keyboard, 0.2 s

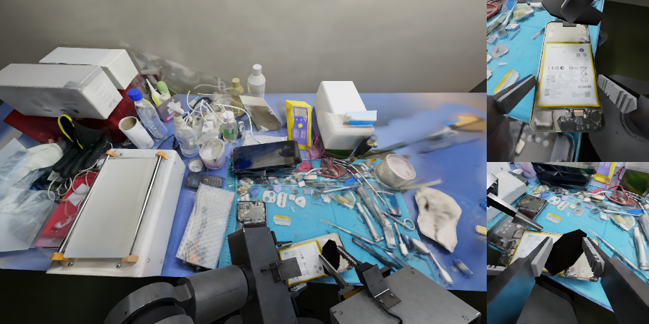R 160 388 12, -28 68 67, 93 2 37, 35. L 91 428 1, 67 73 16, 23 0 -97, 73. Camera 466, -3 86 51, 100 3 0

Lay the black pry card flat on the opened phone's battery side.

R> x3 L> d2 x10
